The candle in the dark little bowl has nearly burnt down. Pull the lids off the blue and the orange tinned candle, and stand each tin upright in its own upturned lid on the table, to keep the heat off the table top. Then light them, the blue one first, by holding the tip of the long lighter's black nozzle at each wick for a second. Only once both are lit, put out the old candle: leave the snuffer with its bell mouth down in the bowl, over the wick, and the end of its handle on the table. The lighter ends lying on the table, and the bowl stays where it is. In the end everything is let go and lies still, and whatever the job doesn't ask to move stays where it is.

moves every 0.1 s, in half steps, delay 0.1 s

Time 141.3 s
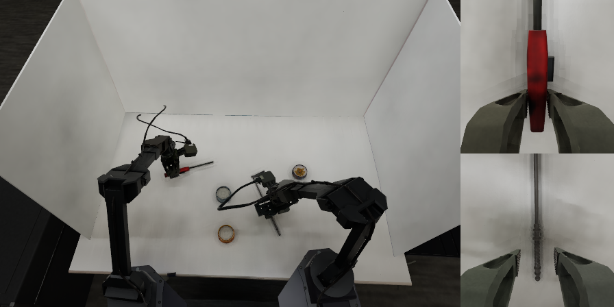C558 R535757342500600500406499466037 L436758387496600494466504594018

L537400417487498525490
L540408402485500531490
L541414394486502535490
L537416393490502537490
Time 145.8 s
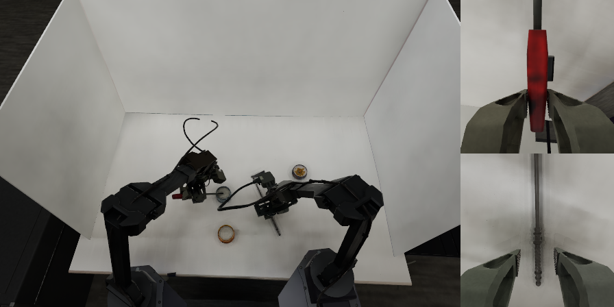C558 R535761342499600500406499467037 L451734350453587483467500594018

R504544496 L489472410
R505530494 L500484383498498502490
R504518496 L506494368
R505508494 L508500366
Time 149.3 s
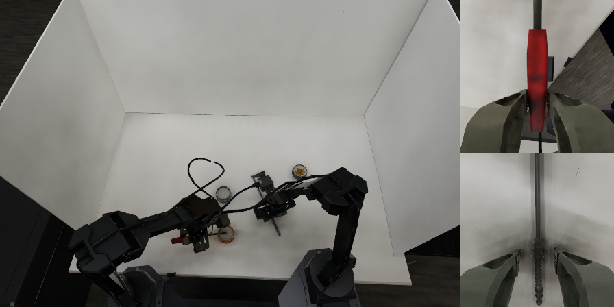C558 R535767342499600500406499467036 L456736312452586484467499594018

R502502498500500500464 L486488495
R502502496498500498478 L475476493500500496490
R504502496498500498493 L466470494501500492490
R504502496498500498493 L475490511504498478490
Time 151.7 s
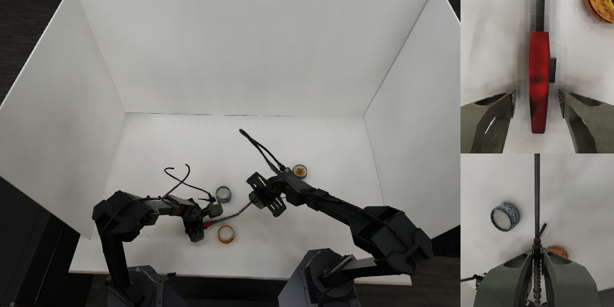C558 R515731345465592517439464570008 L462767331500600501467499594045

R483482508506496505493 L503436506500498498500
R489488507 L524426525497484490500
R494492503 L542428539494470483500
R496494504 L570434562481452474500
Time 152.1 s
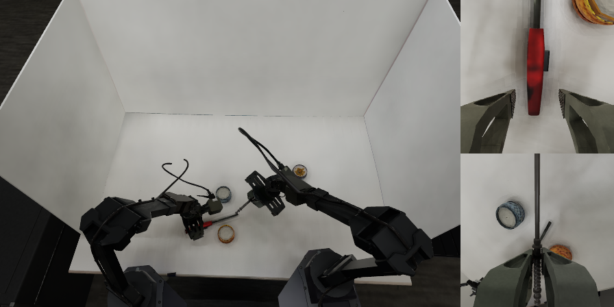C558 R513729346463591518439461569008 L464757332501600495460505591045

L593436576471438465500
L606438585460432456500
L609440588453432449500
L613436590450440442500
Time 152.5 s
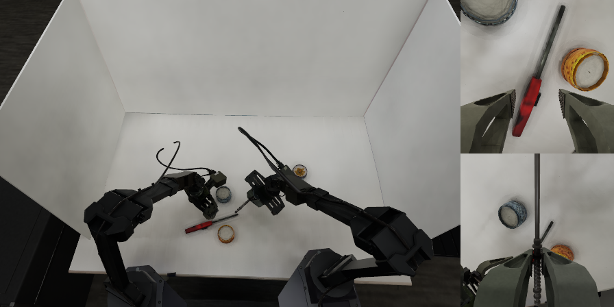C558 R513729346463591519438461568008 L478749341524595480436531570045

L613434590448448438500
L613430592447458432500
L613428592447464428500
L607428590454476425500
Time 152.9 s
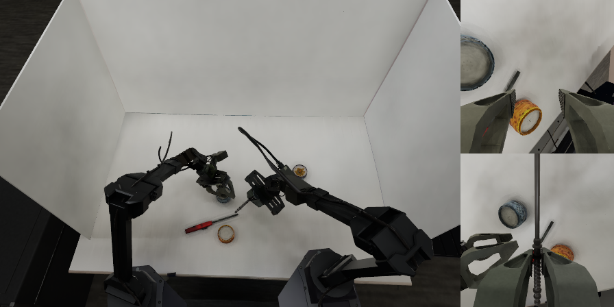C558 R513729346463591519438461568008 L500740356567564462440576525045

L604428587462484426500
L587438567474492437500
L571448550485496450500
L547458529497498470500
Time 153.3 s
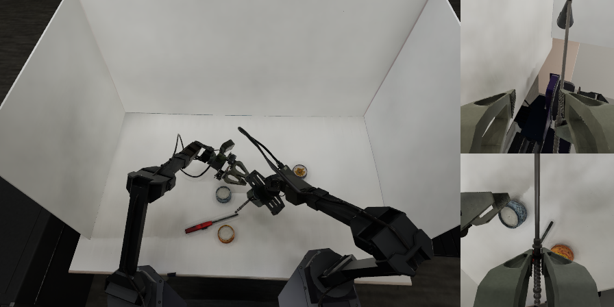C558 R513729346463591519438461568008 L515734367587527458470596501045

L533466513502500482500
L519470510505500490500
L511472513507498493500
L507474513507498493500
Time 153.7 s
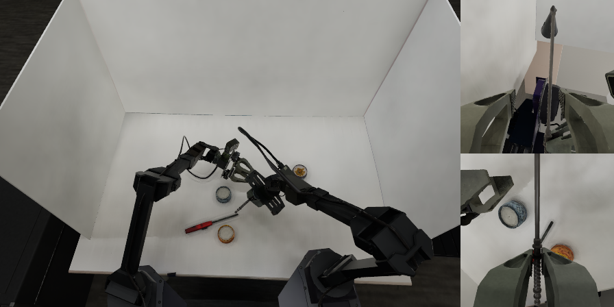C558 R513729346463591519438461568008 L518733367588522457475597499045

L507474513507498495500
L505474511507500495500
L505476511507498495500
L505478509507500495500
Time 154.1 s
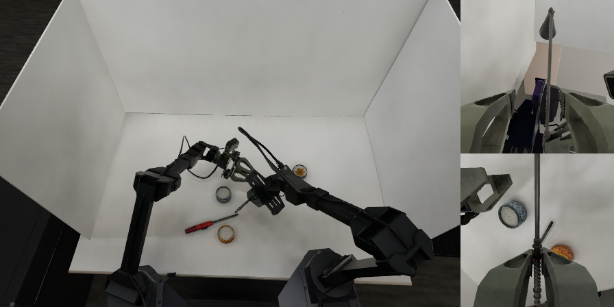C558 R513729346463591519438461568008 L519733367588522458476597499045

L503480508506500497500
L502486504
L502488502
L502488502
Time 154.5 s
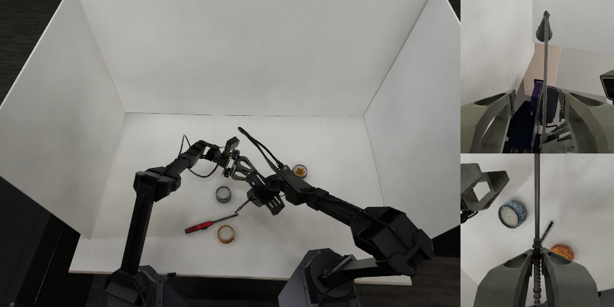C558 R513729346463591519438461568008 L519732368588521458477597500045

L502490502
L500494500
hold
hold
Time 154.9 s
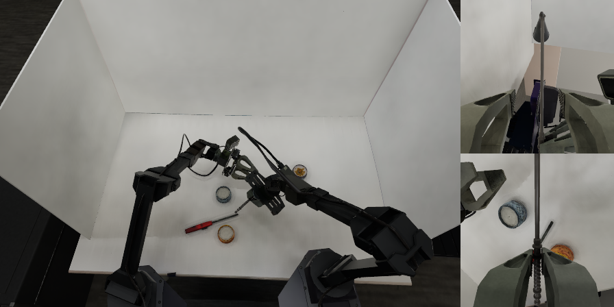C558 R513729346463591519438461568008 L519730369588521459477597502045

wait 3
L504500496
L509500495
L526502487500502504500
L540506480
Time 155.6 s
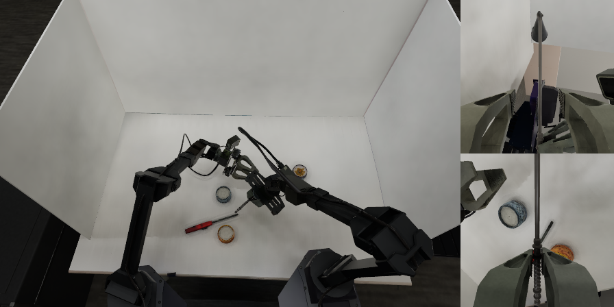C558 R513729346463591519438461568008 L520730368588521458478597502045

L555510476
L559514472
L553516475
L542520480
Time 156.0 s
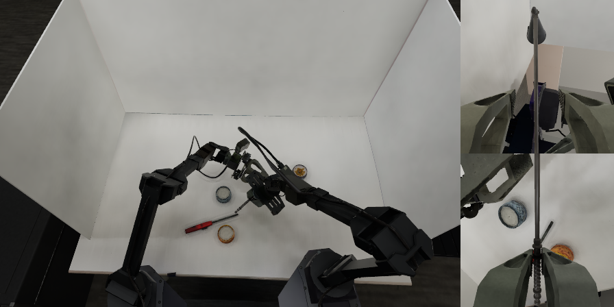C558 R513729346463591519438461568008 L531730363587523457477597505045

L525520489
L511520495
L502520500496498504460
L498520500496498504460
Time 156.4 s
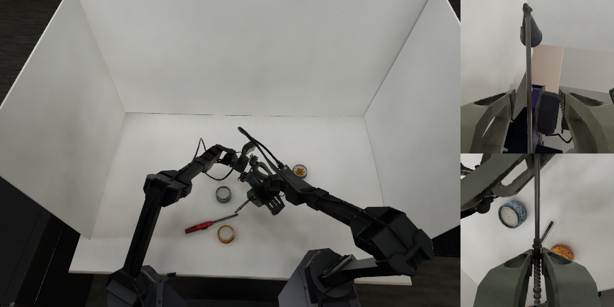C558 R513729346463591519438461568008 L534730361588523457477597505038

L498520500496498504469
L498518500496500504488
L498516500494498503500
L498516500
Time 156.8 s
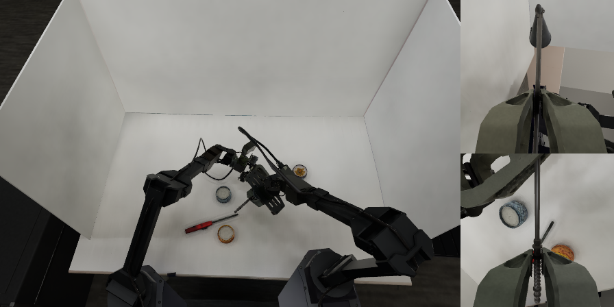C558 R513729346463591519438461568008 L534731361587523457477597505005

L500514500
L498510500
L500508500
L500506498
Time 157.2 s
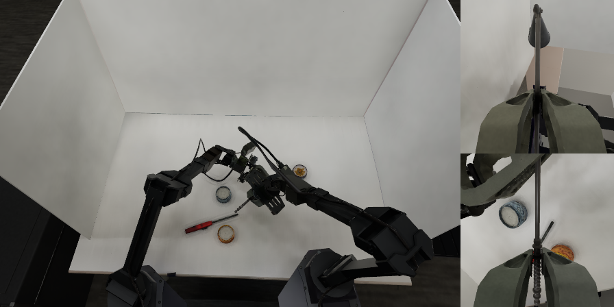C558 R513729346463591519438461568008 L534732362588523458476597503005

L500506498
R500502498500500500533
R500500498500500500533
R500500498500500500524
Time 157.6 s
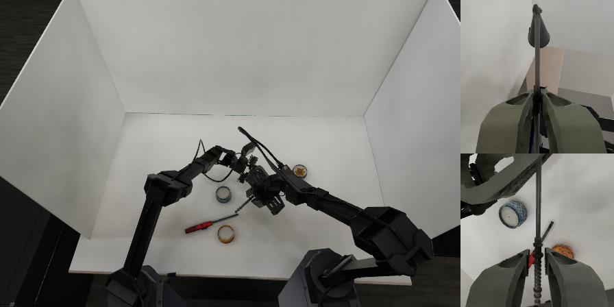C558 R513729346463591519438461568034 L534733362588524458475597502005

R500500498500500500505 L500496498
L500496498
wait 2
R502498498
R502496498
R513472495
R521450488
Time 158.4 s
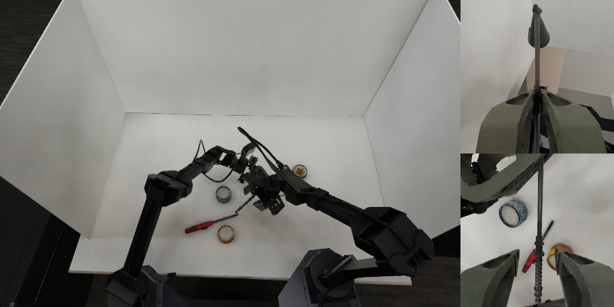C558 R513728346463591519438461568039 L534733361588524458475597502005

R535428488
R545412493 L500498500502502500496
R560414502 L503502506514502505496
R571422509 L509506513527504511496
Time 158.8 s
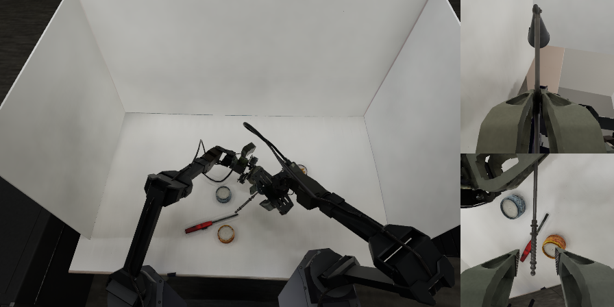C558 R520715342463591517437461567039 L534734361587525457474596503005

R583434515 L521508528554508520496
R587440517 L532504542576510528496
R565456515 L541500551593514532496
R545468513 L545500555601518535496
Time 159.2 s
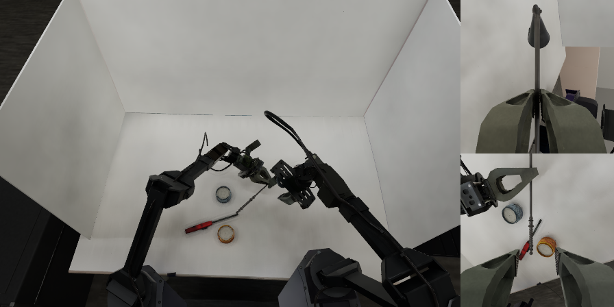C558 R532706343463591518437461567039 L536740365579549464461586533005

R519482508 L546502561605522533496
R509488509 L546498563605524531496
R503490508 L544496565598524526496
R503490510 L540492564592524524496
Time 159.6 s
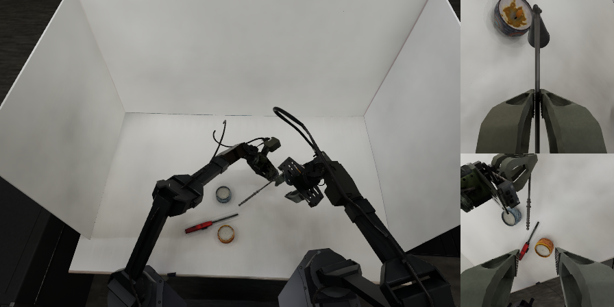C558 R536704343463591518437461568039 L542746373561579491456543579005

R503492510 L534490556573520516496
R503492510 L529492547557516508496
R503494508 L518492536534508502496
R501496506 L509494525518502500496
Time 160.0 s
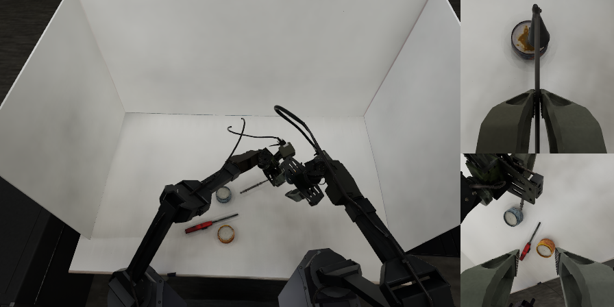C558 R536703344463591519438461568039 L547747379553583515466505594005

L504498517508500499496
L505498511
L505500509
L505500509
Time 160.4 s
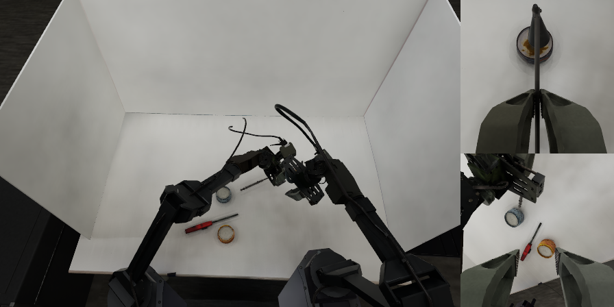C558 R536703344463591519438461568039 L547747381554582518467501594005

L505500509
L503498508
L503496506
L504494504
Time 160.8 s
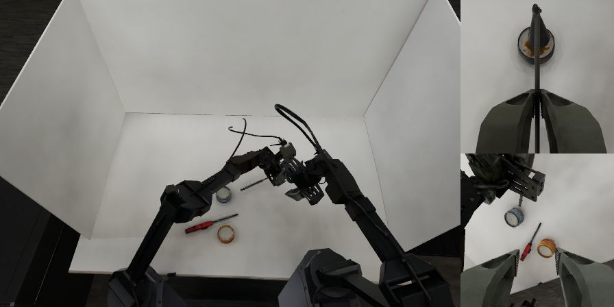C558 R536703344463591519438461568039 L548747381554582519466500594005

L502498502
hold
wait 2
L504508500
L506518501502498500496
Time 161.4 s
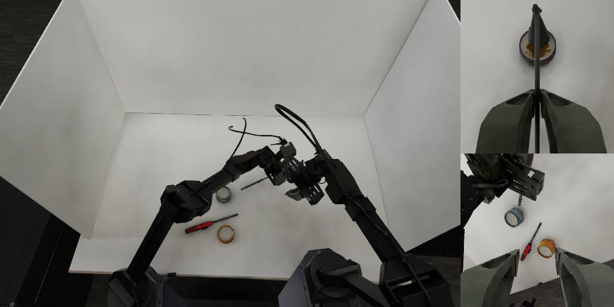C558 R536703344463591519438461568039 L548747382554582520466499594005

L508532501504498498496
L508540499
L502544496
L498542496
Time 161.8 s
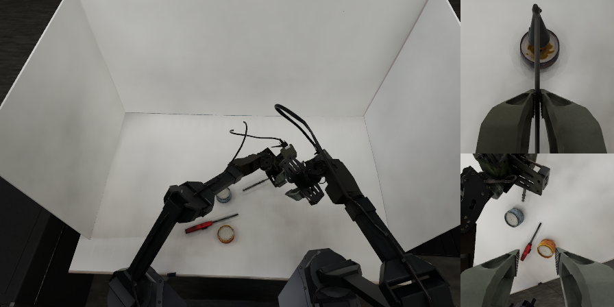C558 R536703344463591519438461568039 L550751383555581522465498594005

L496530496
L496522498
L496512498
L496508498
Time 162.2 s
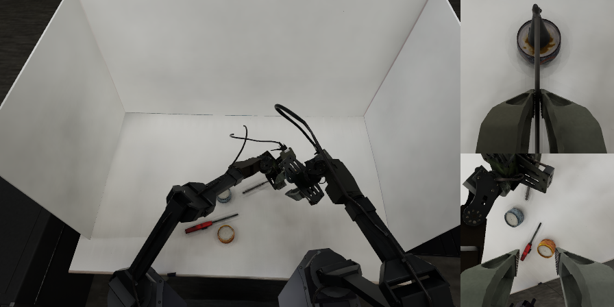C558 R536703344463591519438461568039 L550756382555581522465498594005

L496504498
L496506498
L496506498
L496506498
L496506498
L496506498
L496506498
L496504498
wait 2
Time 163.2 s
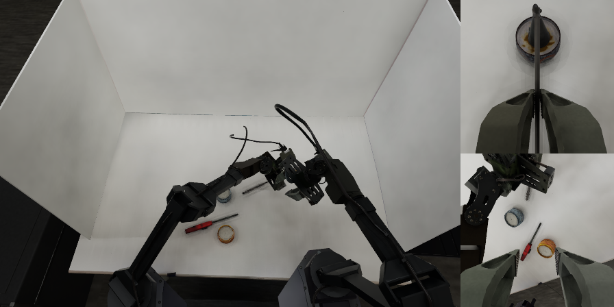C558 R536703344463591519438461568039 L549757382555581522465498594005

hold
L498498502502500500528
L500500500500500500528
L500498502502500500520
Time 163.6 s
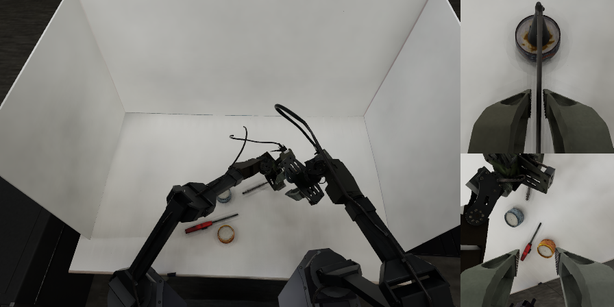C558 R536703344463591519438461568039 L549757382554581522465498594020

L502496500
L494488499
L490480497
L481454492
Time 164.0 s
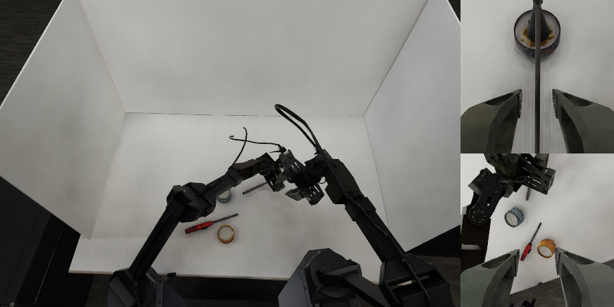C558 R536703344463591519438461568039 L548759381553582521466498594031

L471428493
L466416494502500496537
L460420496502498496537
L466436500502498496524
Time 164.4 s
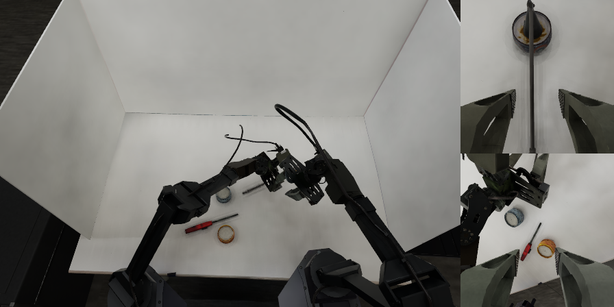C558 R536703344463591519438461568039 L544750378554582521467498594053

L478452500502498496506
L488470503
L496478504
L495484506
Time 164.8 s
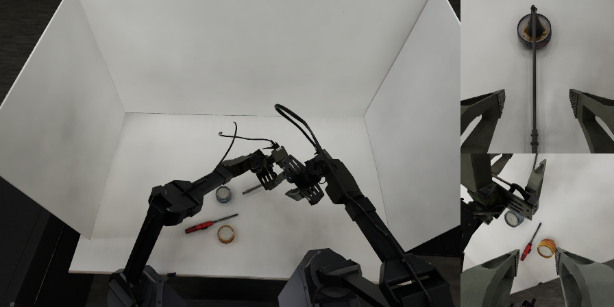C558 R536703344463591519438461568039 L540745377554581521466498594068

L497484508
L497482508
L499482508
L497486508
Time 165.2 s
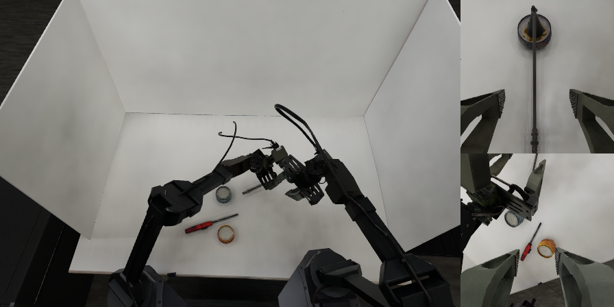C558 R536703344463591519438461568039 L540744377554581522466498594068

L500494504
L500496502
hold
hold
